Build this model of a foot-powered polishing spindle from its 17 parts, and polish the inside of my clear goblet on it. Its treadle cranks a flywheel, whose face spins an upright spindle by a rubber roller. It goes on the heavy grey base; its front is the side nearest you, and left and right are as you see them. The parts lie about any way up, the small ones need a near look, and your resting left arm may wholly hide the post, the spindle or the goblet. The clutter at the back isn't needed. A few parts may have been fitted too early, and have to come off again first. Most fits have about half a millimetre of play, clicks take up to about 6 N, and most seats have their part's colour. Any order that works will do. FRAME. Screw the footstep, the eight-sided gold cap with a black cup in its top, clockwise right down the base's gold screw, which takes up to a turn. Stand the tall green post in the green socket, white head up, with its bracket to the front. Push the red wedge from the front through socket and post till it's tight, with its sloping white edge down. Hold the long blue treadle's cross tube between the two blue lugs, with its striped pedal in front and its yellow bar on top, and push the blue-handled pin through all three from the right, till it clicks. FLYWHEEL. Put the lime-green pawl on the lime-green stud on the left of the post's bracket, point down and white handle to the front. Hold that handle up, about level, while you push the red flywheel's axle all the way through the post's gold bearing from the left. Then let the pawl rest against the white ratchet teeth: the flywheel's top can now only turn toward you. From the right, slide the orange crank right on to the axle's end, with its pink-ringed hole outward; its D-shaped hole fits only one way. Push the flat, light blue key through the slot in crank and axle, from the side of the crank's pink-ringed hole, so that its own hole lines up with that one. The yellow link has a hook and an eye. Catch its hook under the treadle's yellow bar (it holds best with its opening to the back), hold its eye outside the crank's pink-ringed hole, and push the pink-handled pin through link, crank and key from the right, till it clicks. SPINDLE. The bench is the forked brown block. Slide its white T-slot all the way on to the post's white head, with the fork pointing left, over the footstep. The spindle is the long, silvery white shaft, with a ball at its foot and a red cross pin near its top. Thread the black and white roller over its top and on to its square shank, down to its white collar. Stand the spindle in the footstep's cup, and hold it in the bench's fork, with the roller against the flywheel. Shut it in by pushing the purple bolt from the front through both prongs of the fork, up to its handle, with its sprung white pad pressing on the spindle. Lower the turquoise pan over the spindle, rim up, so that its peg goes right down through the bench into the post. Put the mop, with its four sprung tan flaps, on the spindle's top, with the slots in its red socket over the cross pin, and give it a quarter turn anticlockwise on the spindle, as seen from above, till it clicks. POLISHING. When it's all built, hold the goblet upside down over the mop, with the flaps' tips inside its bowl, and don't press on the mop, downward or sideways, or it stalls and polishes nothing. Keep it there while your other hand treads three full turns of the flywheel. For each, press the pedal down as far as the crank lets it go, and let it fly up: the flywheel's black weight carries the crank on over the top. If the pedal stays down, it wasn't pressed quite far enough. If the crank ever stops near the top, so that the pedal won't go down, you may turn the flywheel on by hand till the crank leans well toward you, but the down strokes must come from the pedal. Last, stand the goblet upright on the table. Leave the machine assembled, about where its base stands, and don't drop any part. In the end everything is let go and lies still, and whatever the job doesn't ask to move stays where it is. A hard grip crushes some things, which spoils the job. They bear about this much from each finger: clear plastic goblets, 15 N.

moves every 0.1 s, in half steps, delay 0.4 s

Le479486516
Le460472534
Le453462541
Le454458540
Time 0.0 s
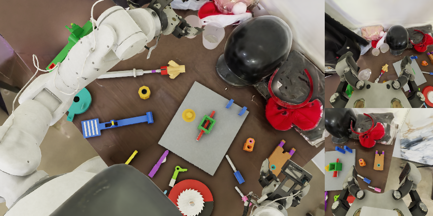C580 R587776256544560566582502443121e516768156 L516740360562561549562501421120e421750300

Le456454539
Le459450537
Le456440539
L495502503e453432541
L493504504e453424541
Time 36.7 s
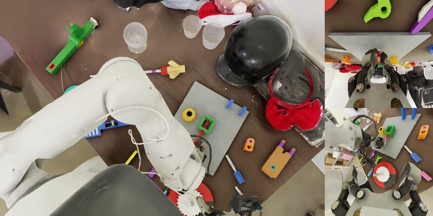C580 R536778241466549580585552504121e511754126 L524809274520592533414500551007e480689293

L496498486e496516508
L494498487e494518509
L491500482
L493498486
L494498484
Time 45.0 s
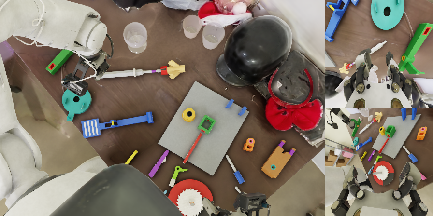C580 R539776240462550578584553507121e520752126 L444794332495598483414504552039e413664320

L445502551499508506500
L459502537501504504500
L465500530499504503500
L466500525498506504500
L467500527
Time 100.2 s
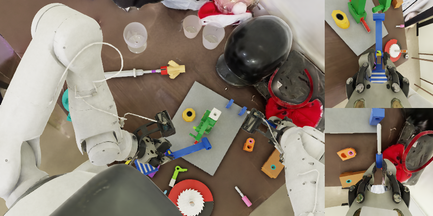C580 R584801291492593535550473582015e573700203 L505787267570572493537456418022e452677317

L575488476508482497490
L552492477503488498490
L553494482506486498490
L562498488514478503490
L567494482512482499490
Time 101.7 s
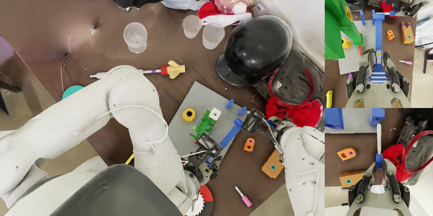C580 R584801291492593535550473582015e573700203 L539789269553565554577488438022e481697292

L501512516506492501490
L499512510504494502490
L499510510507494503490
L498510508507494503490
L500512507504494502490
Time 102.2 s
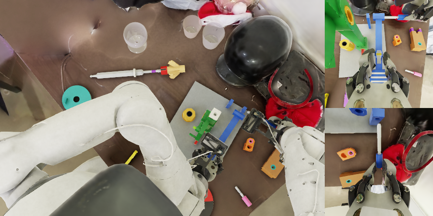C580 R584801291492593535550473582015e573700203 L541794274545562564584495445022e485701284

L500510507e506500484
L499504503e506494487
hold
hold
hold
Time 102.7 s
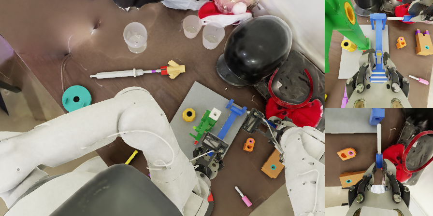C580 R584801291492593535550473582015e573700203 L541796277540560569587499450022e485703282

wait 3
L501504502503500501490
L502508503
L501510504
L501508504
L502508503
L502508503
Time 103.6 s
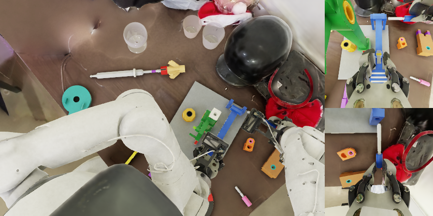C580 R584801291492593535550473582015e573700203 L541797277540559570587500450022e486703280

L501506502
hold
hold
hold
L502506503
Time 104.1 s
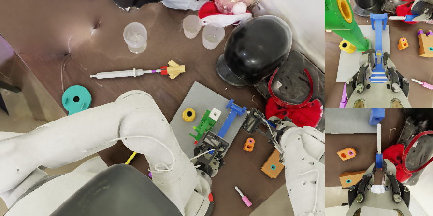C580 R584801291492593535550473582015e573700203 L541798279540559570587500450022e486704280

L503512508
L503512508
L502510506
L504510507
L504512507
L502510506e494518506
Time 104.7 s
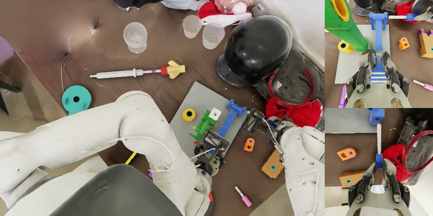C580 R584801291492593535550473582015e573700203 L542800279540559570587500450022e486705280

L499506503e494516506
hold
hold
hold
hold
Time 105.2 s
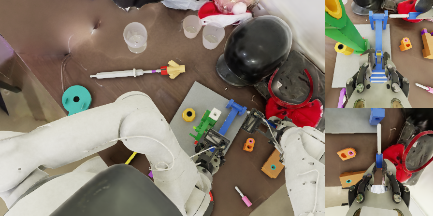C580 R584801291492593535550473582015e573700203 L543802281540559570586500450022e485707280

hold
hold
L501498502502500499490
hold
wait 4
R497500499500496500490
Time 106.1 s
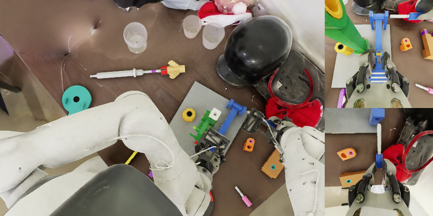C580 R584801291492593535550473582015e573700203 L543802281540559570587500450022e485708281

R493500500
R496500501
hold
R496500501
R492500503
R489500505
R490498507
R492498506
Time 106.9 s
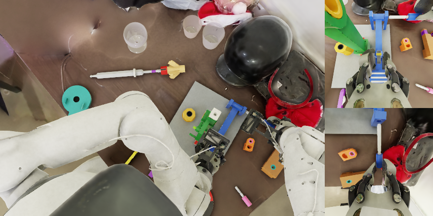C580 R583801291492593535549473583015e573700203 L543802281540559570587500450022e485708280

R495498503
R495498503
R495498503
R495498503
R495498503
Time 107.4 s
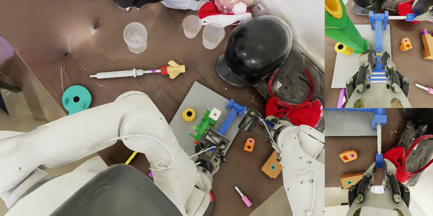C580 R582801291492593535549473583015e573700203 L543802281540559570587500450022e485708280

R495498503
R497500502
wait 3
R498500501
R495500503
R493500504
R491500504
R487500506
R487500506
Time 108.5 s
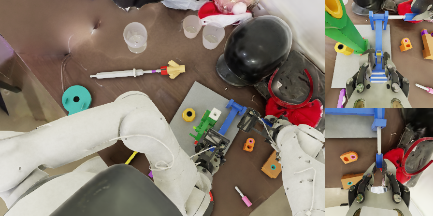C580 R581801292492593535548473583015e573700204 L543802281540559570587500450022e485708280

R492500506
R495500503
hold
hold
hold
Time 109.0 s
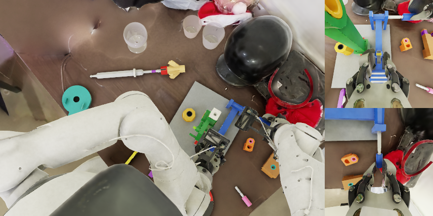C580 R580801293492593535548473583015e572700204 L543802281540559570587500450022e485708280

R486500507
R476500514
R477500513
R481500510
R484500508
R482500509
R486500507
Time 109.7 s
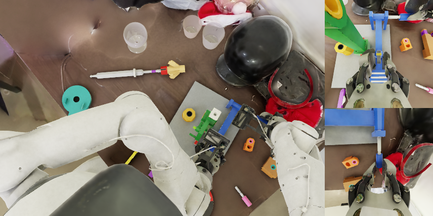C580 R577801295492593535548473583015e572700205 L543802281540559570587500450022e485708280

R489500505
R487500506
R487500506
R487500506
R493500504
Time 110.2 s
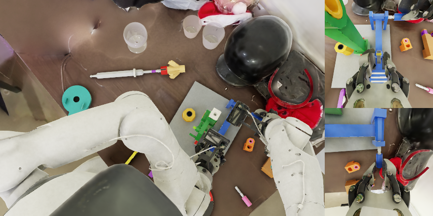C580 R574801297492593535548473583015e571700207 L543802281540559570587500450022e485708280

hold
hold
hold
R496500501
R494500502
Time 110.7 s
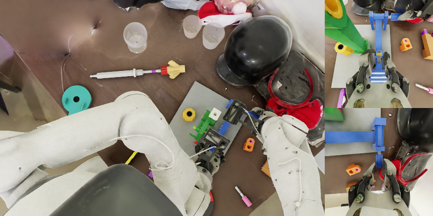C580 R572800298492593535548473583015e571701208 L543802281540559570587500450022e485708280

R493500504
R492500506
R493500504
R498500501
R497500502
R497500502
R497500502
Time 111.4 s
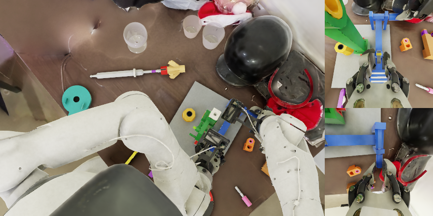C580 R570800299492593535548473583015e570701209 L543802281540559570587500450022e485708280

R497500502
hold
hold
hold
hold
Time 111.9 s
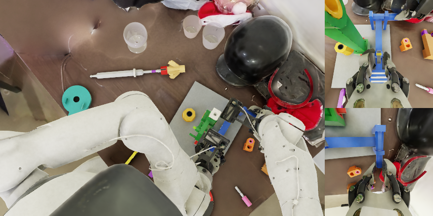C580 R570800299492593535548473583015e570701209 L543802281540559570587500450022e485708280

R498500501500500500514 L500500500500500500514
R498500501500500500510 L500500500500500500510
R498500501500498500508 L500500500500500500508
R505502497
R507502496
R505502497
R503502498
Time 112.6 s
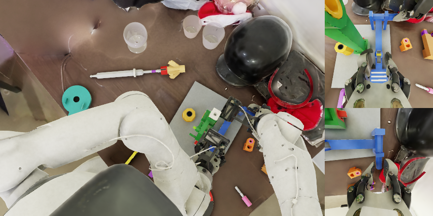C580 R568800300491593536548473583024e570701209 L543802281540559570587500450030e485708280

R503500498
hold
hold
hold
hold
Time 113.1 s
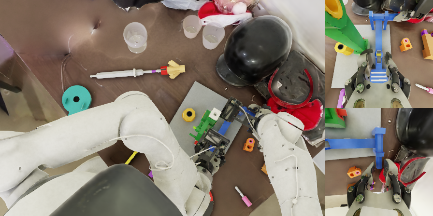C580 R569800300492593535548473584024e570700209 L543802281540559570587500450031e485708281

R512478485 L500472500
R523458470 L498446501
R520440465498506501500 L480448484491502497500
R505436463498508504500 L457466468482502495500
R494434466497506507500 L445476460479502497500
R497458481 L468484478487502499500e498464508
R494458480501506504500 L473494482490502507500e501464502
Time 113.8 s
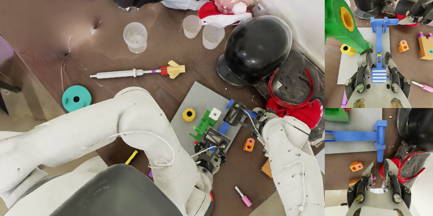C580 R572796295492594534549474583024e572697205 L542796281541559569587499450031e485703283

R488450464497510507500 L467496479487502513500
R491438458498514508500 L458500470481502515500
R493458476501508504500 L477498484488500508500
R491468468499510506500 L478502486489498509500e498480501
R482466452497516509500 L472508480486498514500e498478504
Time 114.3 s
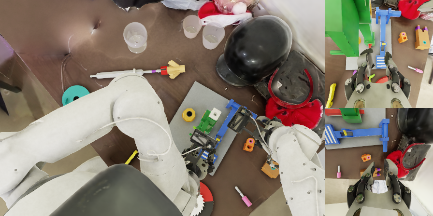C580 R570784286489594532555479581024e575689196 L532793273540569560586493450031e483695288

R481460443498520508500 L473508477484500515500
R490474466501512504500 L482504488491498511500
R485490462498510504500 L482506488489496509500
R477498443496516505500 L477514479484496513500
R471498431494518506500 L472518476481496515500
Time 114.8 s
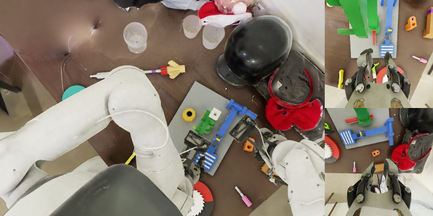C580 R567773276486594531566485574024e577683184 L524794268531581550587497451031e482691291

R482498459497512502500 L483510485488496511500
R480506463496508501500 L483512482488496508500
R475512452493510500500 L479520476485494510500
R471516445493510500500 L477522477483494511500
R478510459496508501500 L483516482487494509500
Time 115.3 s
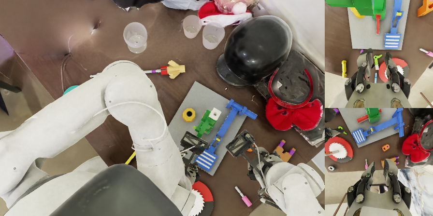C580 R563772263487594530575490565024e578681171 L518797263521589541589501454031e480691294

R488504479 L485514481489494505500
R498500494 L486516478488494503500
L487516480489494502500
L487512484492496503500
L488510486492496503500
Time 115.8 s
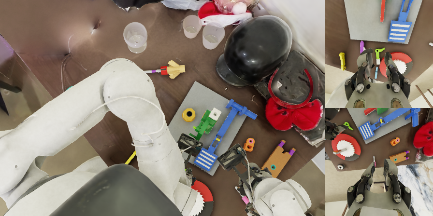C580 R557774253489596527580493559024e578682165 L514801258512594531591502458031e479694296

L492508488494496502500e492518510
L492508488494498502500e491518508
L492508488494498502500
L492508488494498502500
L494506492
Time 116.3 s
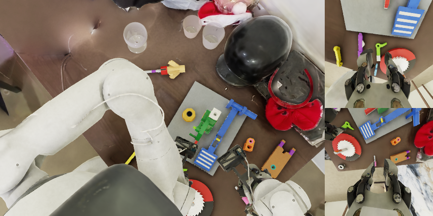C580 R557774252489596527580493559024e578682164 L511805254509597524592501461031e478697297

L498502497
hold
hold
hold
L499522503
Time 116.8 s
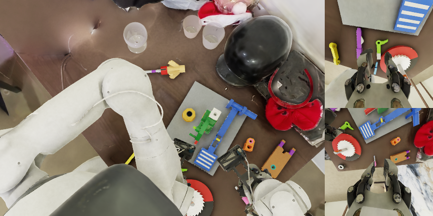C580 R557774252489596527580493559024e578682164 L509806252508598520593500463031e476700298

L502542506
L498532508
L498522504
L502522503
L499516503501500502469
L498506501501500502469
L500500500501500502482
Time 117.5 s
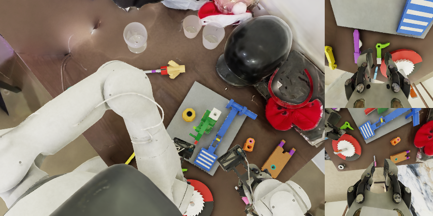C580 R557774252489596527580493559024e578682164 L510812253508598520593500463031e476703298

L500500500500500500489
L500500500500500500489
L500500500500500500489
L500486500
L500470500
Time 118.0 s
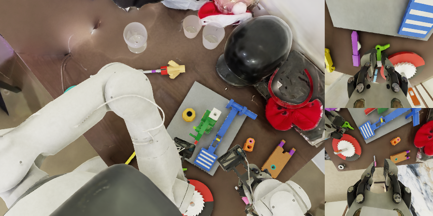C580 R557774252489596527580493559024e578682164 L510814254507598520593501463011e476705298

L503460501
L502460503
L502476503
L504492502
hold
hold
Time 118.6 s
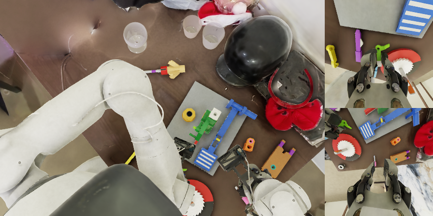C580 R557774252489596527580493559024e578682165 L509809253507598520593501463011e476702299

R497488517498508504500 L484474513500496500490
R492476532497516507500 L469450523500490500490
R493472540499516506500 L469442525499488498490
R493472540498516508500 L467452534498486497490
R493470543498518508500 L462460544498482497490
R493472540497518507500 L462466547498482497490
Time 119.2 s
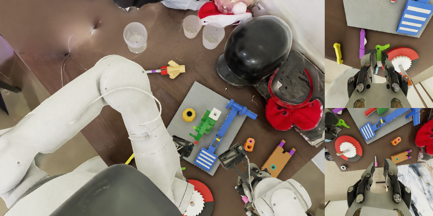C580 R557773254488596526583496555024e578681166 L507804255506598520594501465011e474698301

R491474537497518507500 L461488550498480497490
R490474540497518507500 L460508555496478498490
R490474540498518508500 L458516556497478499490
R490474540498518508500 L462530552497478499490
R492474539496518508500 L465540545497480499490
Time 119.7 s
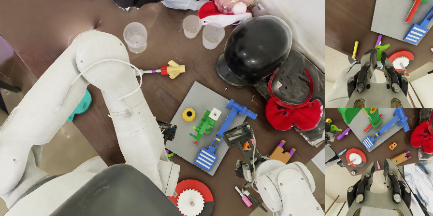C580 R554766263485596526591503541024e577678175 L498794264506598518598498479011e464690311

R493476536497516507500 L466542542497482499490
R497484524501510504500 L477526527500490500490
R498494511 L483524521501492502490
L489526519500494500490
L487526520500494500490
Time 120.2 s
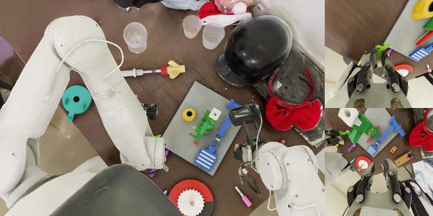C580 R552759273483595525596511524024e576676182 L490800277505598517600496498011e451691319

L488520518
L490516514501496502490
L492514510
L494512509500496500490
L494512509
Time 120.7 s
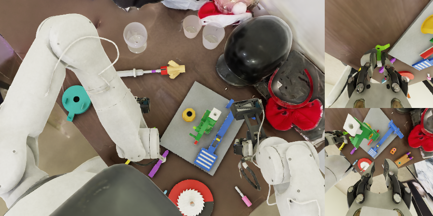C580 R552758275482595526597512521024e575675184 L486806283504598518600495503011e447694321

L494512509
L494512509502498499490
L496506508
L495502503
hold
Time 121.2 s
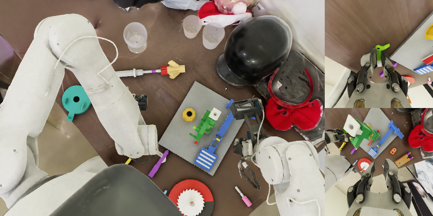C580 R552758275482595526597512521024e575675184 L485809285503598518600496506011e446696322

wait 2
L499506503501500502490
L501512502
L500516500501500504490
L500514500
L500512500
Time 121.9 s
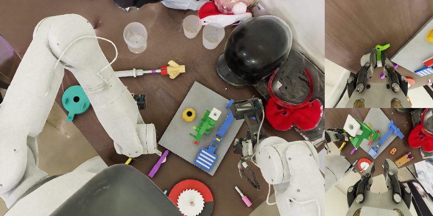C580 R552758275482595526597512521024e575675184 L484810286503598519600495507011e446697322

L499512498
L499508498
L501504497
hold
hold
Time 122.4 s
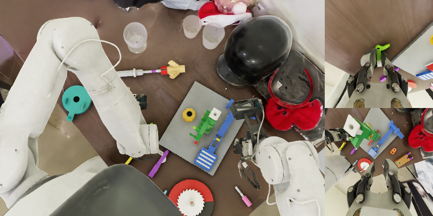C580 R552758275482595526597512521024e575675184 L484813286502598519600497507011e447698321

hold
L500500500500500500514
L500500500500500500510
L500500500500500500507
hold
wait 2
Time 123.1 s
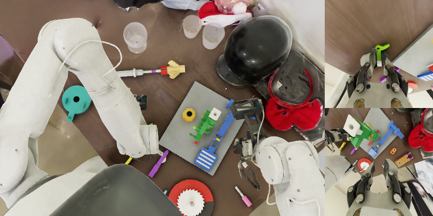C580 R552758275482595526597512521024e575675184 L484814286501598519600497507016e447699321

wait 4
R480512480494500499506 L501480497497502499500
R457522461490502499506 L501462494496504498500
R445526450487500502500 L504450495495506496500
R468514471493500500500 L503468498
R471514467493500500500 L503470505494508494500
R463516455490502499500 L503466508488516493500
R454522444487502499500 L502458513488518493500
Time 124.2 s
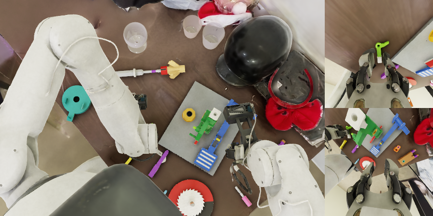C580 R546761270483596522597513519029e575675184 L484810285502598517600497505020e445696322

R472512466493500500500 L499474510492510496500
R473510463493500500500 L501478509492510496500
R465512451489504498500 L499472510488516493500
R455516439487502499500 L503466515487516492500
R473508463493500500500 L499480510492508496500
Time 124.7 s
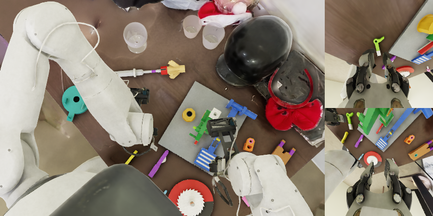C580 R537765260483598514598515517030e575675183 L485801286509599508599492494020e436688325

R475506462492502498500 L499482510492510496500
R470508448489504495500 L500476507488516496500
R460510436486502497500 L503472515488516493500e465470497
R475506462492502498500 L503482512494510494500e483474497
R476504461489502495500 L500484514492510496500
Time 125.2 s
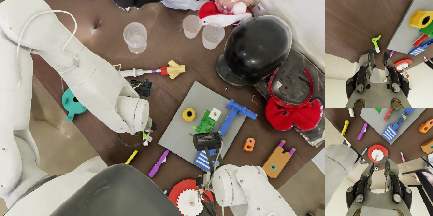C580 R529768250484599507598515513030e575675183 L485796288514599497597486483020e426683326

R469504446484506494500 L501480512488516493500
R460506436481506493500 L503478519487516492500
R464512442477510491500 L504474517483520489500
R465516444472512490500 L504472521481524489500e479480494
R483528471468514492500 L504474524481524489500e489482495
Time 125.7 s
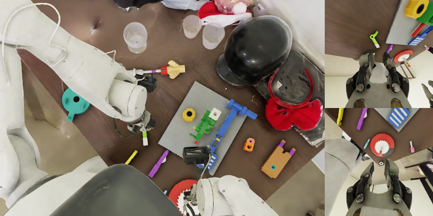C580 R522770237488599496599512506030e574674185 L485791289517597485593479471020e419679325

R497540495468516492500 L505476526482526491500
R516550521472518494500e468510579 L503480522483524489500
R520554530474514498500e467510573 L504484521486520490500
R530550535481512496500 L503486515487516494500
R520540527484508498500 L503492512489512495500
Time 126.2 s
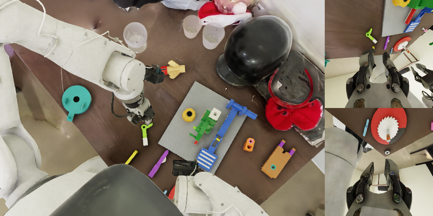C580 R515774226494596474600504493030e571675197 L486784291520591463582464456020e414675324

R517532522488506501500 L501494509492510496500
R515526519493504500500 L500496507495508496500
R514522514494504499500e484506523 L503496505496506498500
R511518512496504501500e484502520 L502496503496504498500
R512514511496502501500 L502496503496504498500
